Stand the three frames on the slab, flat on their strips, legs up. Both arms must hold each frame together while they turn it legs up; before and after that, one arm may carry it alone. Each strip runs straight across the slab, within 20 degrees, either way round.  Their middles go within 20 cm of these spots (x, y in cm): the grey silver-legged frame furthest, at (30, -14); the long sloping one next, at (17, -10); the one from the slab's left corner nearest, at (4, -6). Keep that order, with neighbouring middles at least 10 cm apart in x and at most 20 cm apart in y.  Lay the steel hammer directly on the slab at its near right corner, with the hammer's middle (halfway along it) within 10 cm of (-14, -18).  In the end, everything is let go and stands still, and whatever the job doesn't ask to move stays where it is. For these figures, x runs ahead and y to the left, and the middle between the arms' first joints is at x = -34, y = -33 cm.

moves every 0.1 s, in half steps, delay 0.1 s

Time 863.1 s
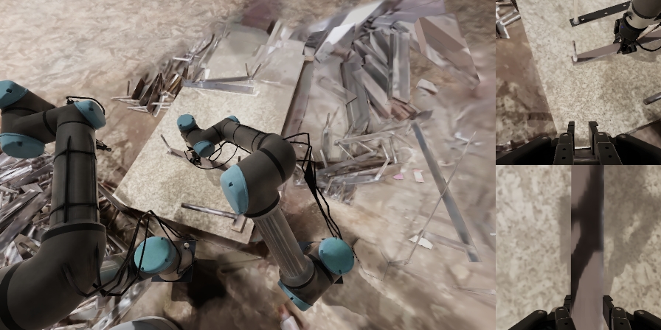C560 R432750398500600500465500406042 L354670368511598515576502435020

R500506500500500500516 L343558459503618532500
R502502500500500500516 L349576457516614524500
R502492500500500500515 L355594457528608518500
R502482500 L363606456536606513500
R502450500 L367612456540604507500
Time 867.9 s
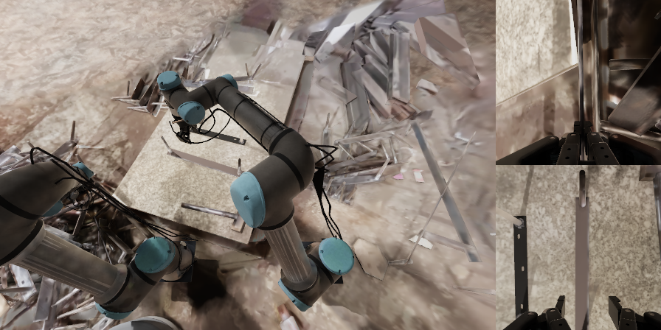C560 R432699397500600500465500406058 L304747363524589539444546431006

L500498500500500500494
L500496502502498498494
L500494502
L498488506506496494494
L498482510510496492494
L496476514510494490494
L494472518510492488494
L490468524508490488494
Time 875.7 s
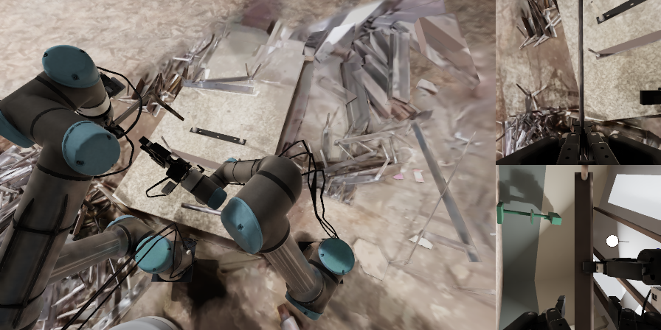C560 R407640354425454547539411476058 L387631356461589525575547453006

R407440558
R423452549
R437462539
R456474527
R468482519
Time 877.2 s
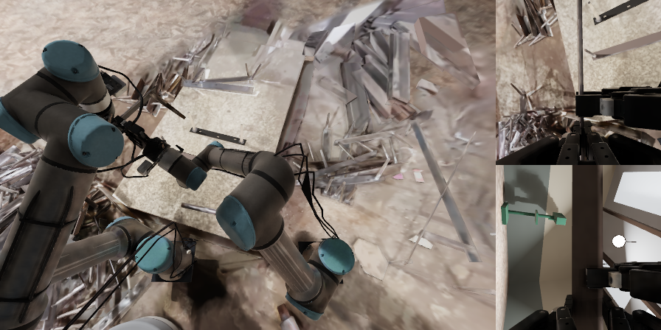C560 R392631366422459547535409479040 L389632358465591522578542453007

R557554555473478450490 L557550563475478448494
R565560561469472443490 L563556571473474440494
R567562563471466439490 L567560573473470436494
R569562565471464437490 L569562575475466434494
R567560563475460438490 L569562573477462432494
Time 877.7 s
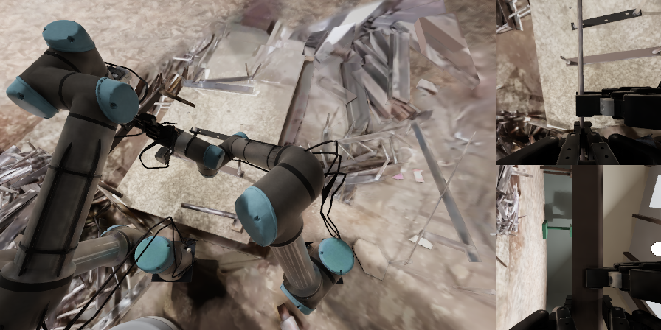C560 R399639375409488541510401495040 L397640367489599506591512460007

R565558561477458438490 L569560573479460434494
R563554559481456440490 L567558569481458436494
R559552557485456442490 L565554567485458438494
R555548553489456444490 L563550565489458440494
R553548551491456446490 L561550563491458442494
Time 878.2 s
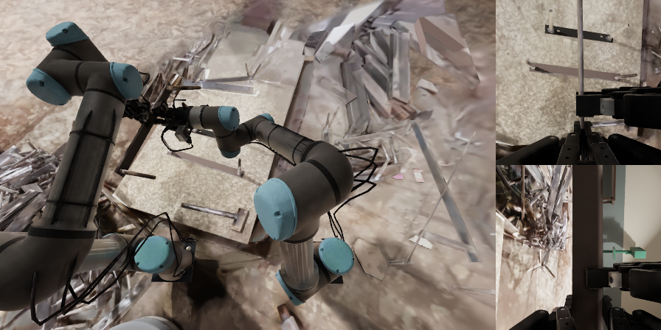C560 R408649385405524521477403504040 L408649377523597497595477479007

R551546547495456446490 L559546561493458444494
R551546545497454446490 L557546559495458444494
R551546545501452446490 L557544557499458444494
R551548545503450444490 L557546557501456444494
R551550547505448444490 L559546557505454444494
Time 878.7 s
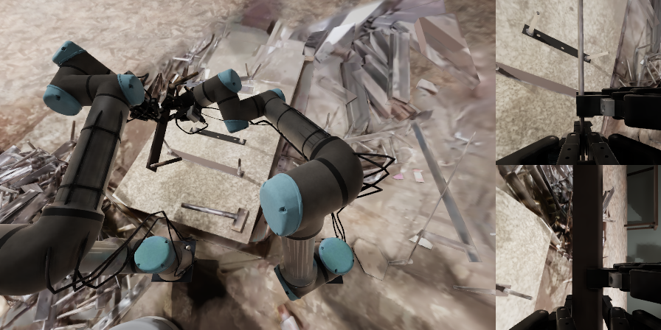C560 R416656394414551499449414498040 L417656386551586502586449501007

R551552549507448444490 L559548557507452442494
R551552549511448444490 L559546553511452444494
R549550549513448446490 L559544549513450444494
R545548547515450450490 L557540545515452448494
R541546545517452452490 L553538541517454450494
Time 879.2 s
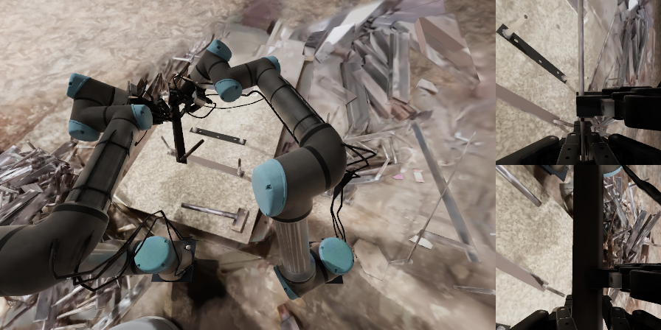C560 R423664402435574482429433478040 L426663395571568521565426517007

R539544541517456456490 L551534537517456454494
R539542539519458460490 L549532535519458458494
R537542537519458462490 L547530533521458460494
R537542537521460464490 L547530533521458460494
R537542537523458464490 L545530535525458462494
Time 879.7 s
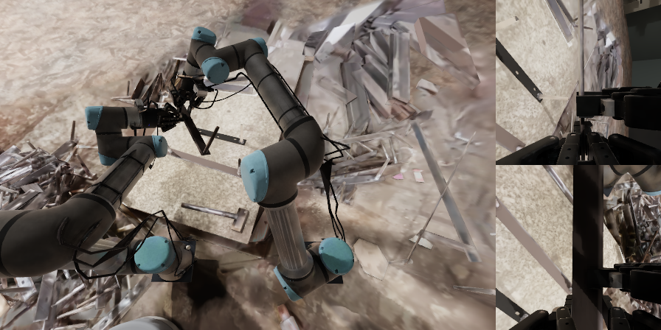C560 R429670409458588478424453455040 L434669402576548544542412523007

R537542539525458466490 L545528537527458462494
R539544541529454466490 L547530539529454462494
R541544541531452467490 L547530541533452461494
R543544541533452467490 L547530541533452463494
R543542539533452467490 L545530541535452465494
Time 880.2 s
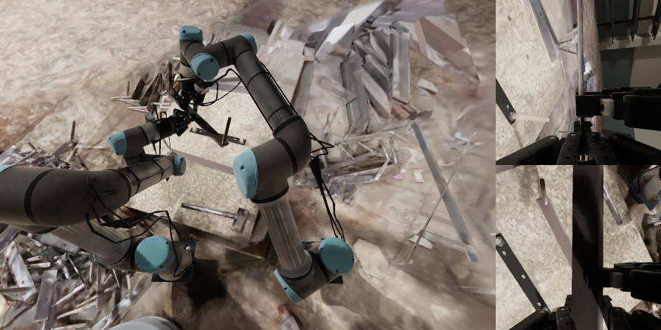C560 R434676414479597484430474433040 L441675409570527566520404518007

R537538533531456471490 L539526539533456471494
R534534527528462474490 L535524535528460474494
R526528518522470480490 L526520528522468480494
R518518510516478484490 L520512522518476486494
R510512504510486490490 L512506514512484492494
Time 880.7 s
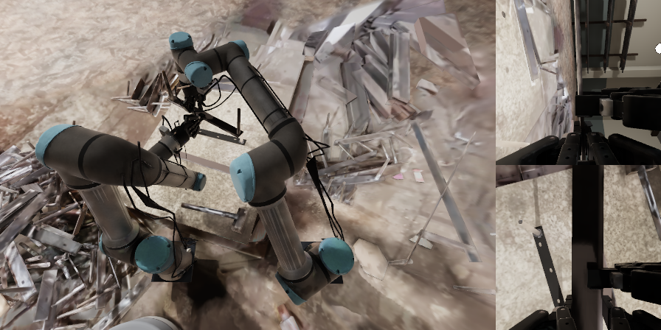C560 R440681419496600497444495417040 L447680415556507583504400506007

R506508500506492494490 L506502508508490496494
R502506496502496496490 L502500504504494498494
R500504494
R498502494
R498502494
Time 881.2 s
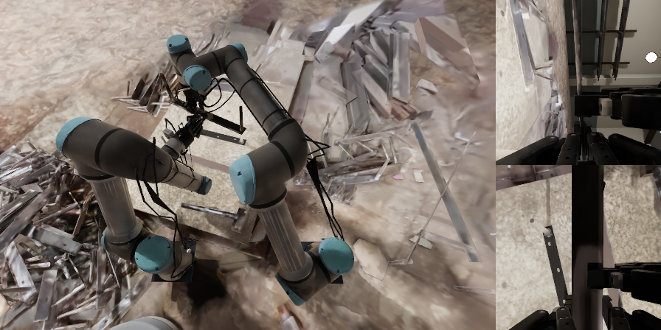C560 R441682421500600501448500415040 L449681416552502586501400502007

R498502492
R498504492
R498504494
R498504494
R498504494
R498504494
R498504494
R498504494 L496500500502500500514
R498504494 L496500500502500500514
R498504494 L494500496502500500514
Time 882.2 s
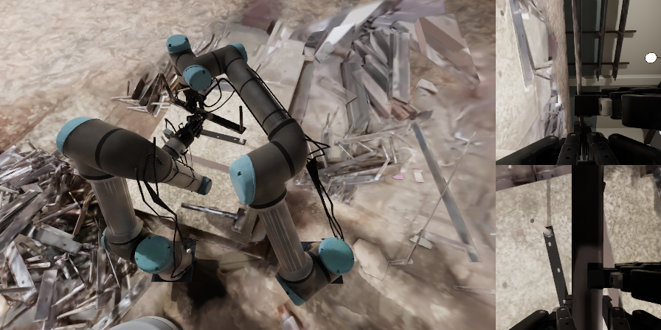C560 R441682421500600501448501415040 L449680416551502586501400502007

R498504494 L492498492500500500514
R498502496 L484500476500500500510
L477502462
L459498437498500504500
L445496421498500508500
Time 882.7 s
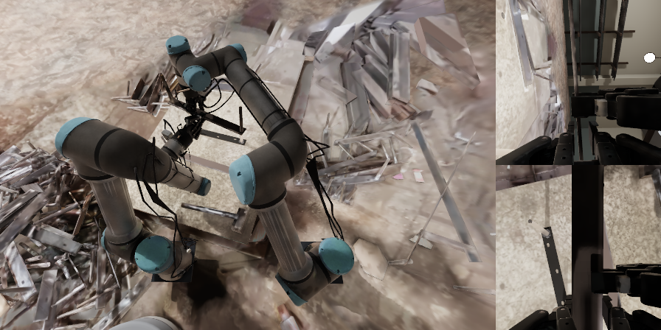C560 R441683420500600500448500414040 L447680414552501586501400501020

L426492409494502520538
R500496500 L412486400489504532538
R500496500 L400482404485506546538
R500496500 L394478408481508556538
R496502492 L391474414479508564529
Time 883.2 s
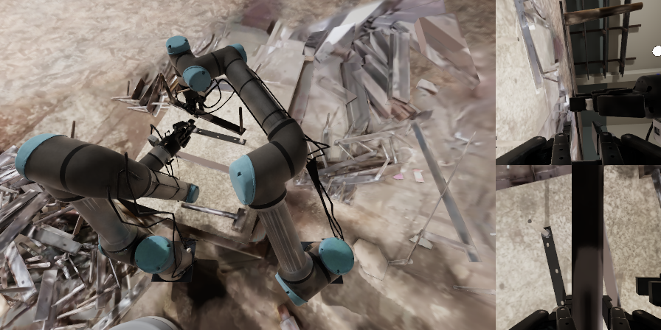C560 R441683420500600500448500414040 L436678402552511585513401505036

R492508482500498500490 L391472420477510568515
R479520456500494502490 L391472424477510572500
R467532429500492502490 L391470426475510572500
R456544403502488502490 L389468426475512574500
R448552383502486502490 L387466424475512576500
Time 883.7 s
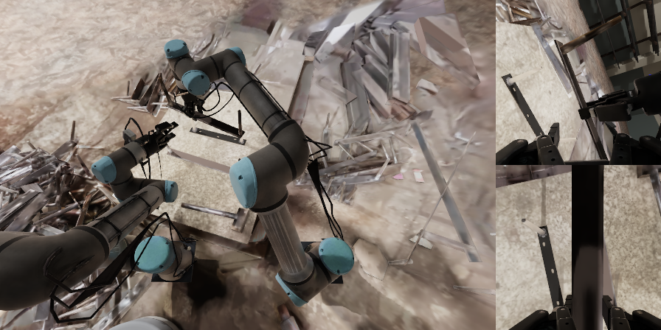C560 R439685415499600500450500414040 L420674391547538580547413514059

R440558367502484504490 L377462420473512582500
R436562359502484504490 L369460416471512586500
R435566353502484504490 L356456403467512585500
R435568349502484504490 L344454395465514583500
R435568349502484504490 L332454381463512569500
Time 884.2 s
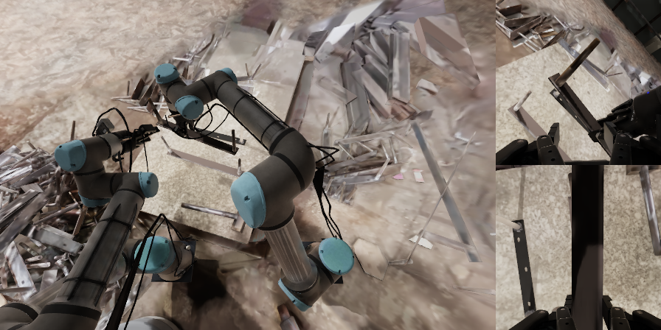C560 R430693396497600501457500410040 L401668380529565570579443521059

R435568347502484504490 L324454373461512557500
R438578359502484504490 L324456367459508539500
R442586369502484504490 L326460365460506525500
R454614395500488502490 L340464373462502515500
R463640417500490502490 L356470383466502509500
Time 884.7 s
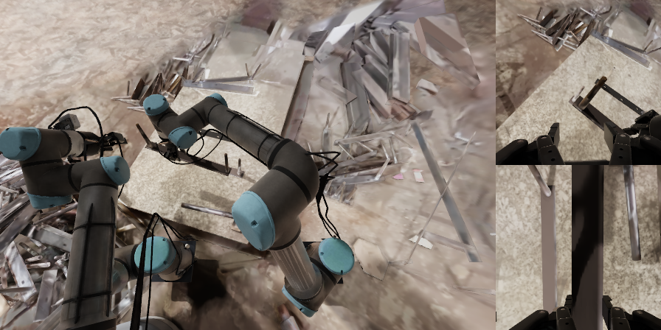C560 R420704374495600502464500407040 L375661363511583554593472525059

R477670446 L388476408474500506500
R487696468 L415482429480500504500
R494700482 L447490453488500502500
R498694490 L468494471492500500500
R500668494 L484498484
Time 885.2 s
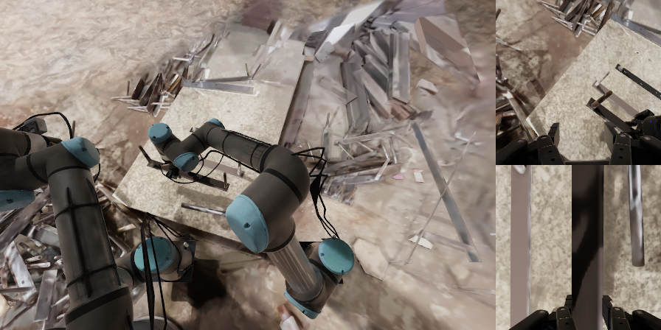C560 R416728366494600502467500405040 L359657350508590543594479528059

R502642496 L492500492
R502608498 L496502496
R502582498
R502558498
R500540498
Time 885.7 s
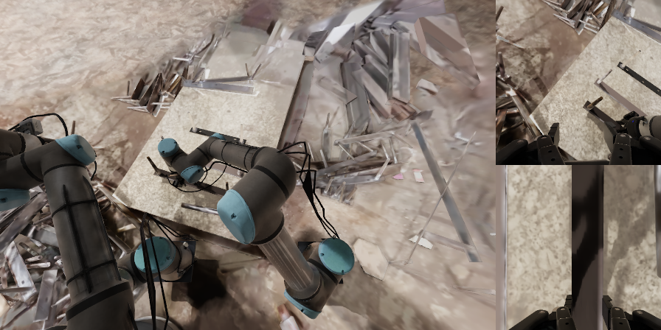C560 R416747366494600502467500405040 L357657348508591541594479528059

R500526498
R500518498
R502512498500500498518
R502510498500500498518
R502508500500500498518
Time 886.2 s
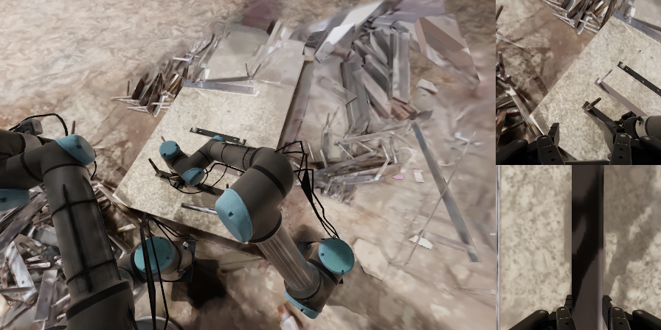C560 R416750366494600502467500405040 L357657348508591541594479528059

R502506500500500498518
R502496500500500500516
R500486500
R500452500
R500418500
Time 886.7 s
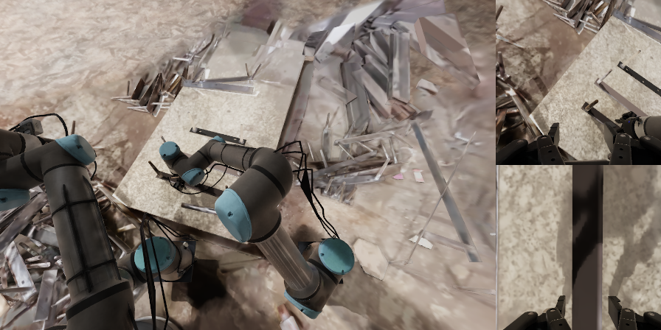C560 R416751366495600502467500405058 L357657348508591541594479528059

R498368502
R500332500
R500302500
R500280500
R500280500
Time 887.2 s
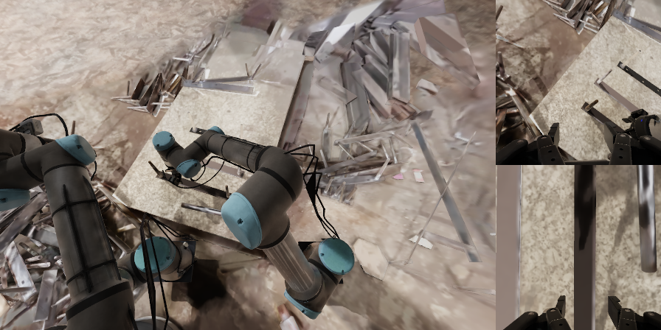C560 R416732366495600502467500405057 L357657348508591541594479528059

R502284500
R502324498
R502360498
R502406498
R502440498
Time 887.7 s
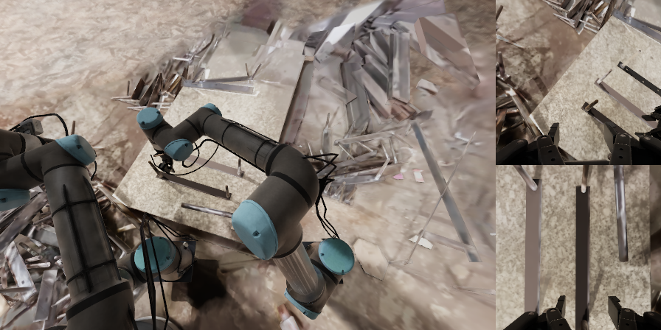C560 R416705366495600502467500405057 L357657348508591541594479528059

R502464500
R500480500
R500488500
R500496500
hold
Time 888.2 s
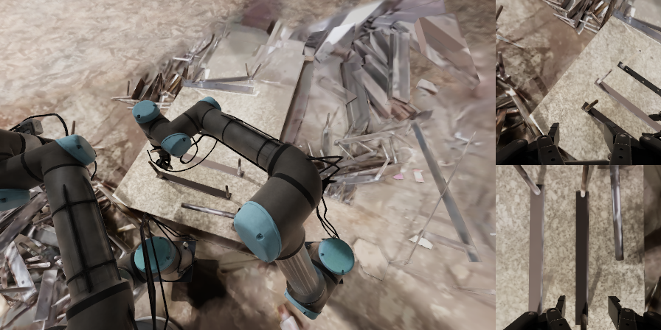C560 R416698366494600502467500405057 L357657348508591541594479528059

R500504500
R500506500
R500506500
R500506500
R500504500
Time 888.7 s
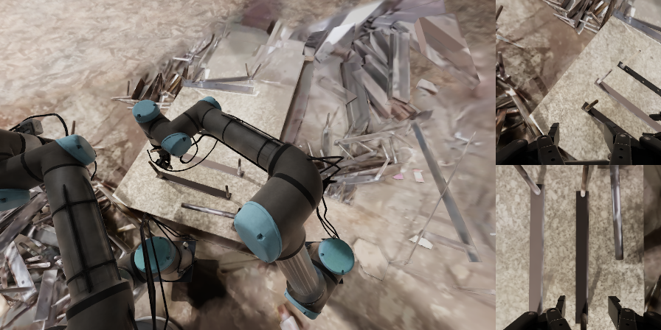C560 R416698366494600502467500405057 L357657348508591541594479528059

hold
hold
hold
hold
hold
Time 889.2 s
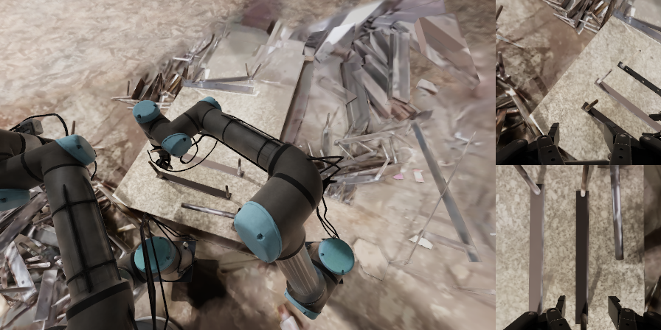C560 R416699366494600502467500405057 L357657348508591541594479528059

hold
hold
hold
hold
hold
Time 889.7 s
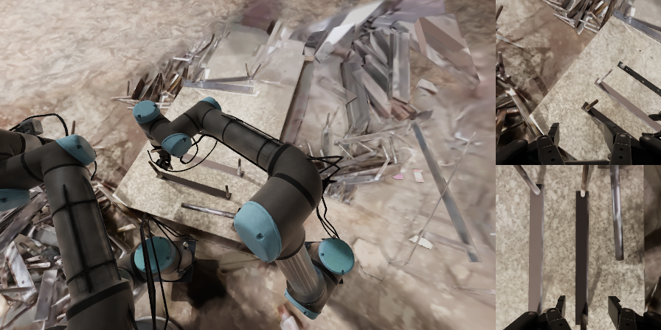C560 R416699366494600502467500405057 L357657348508591541594479528059

hold
hold
hold
hold
hold
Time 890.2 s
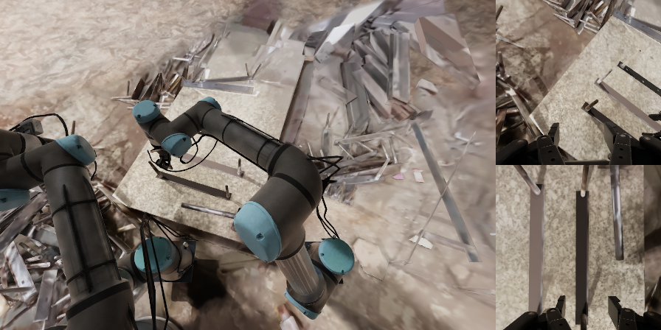C560 R416699366494600502467500405057 L357657348508591541594479528059

done
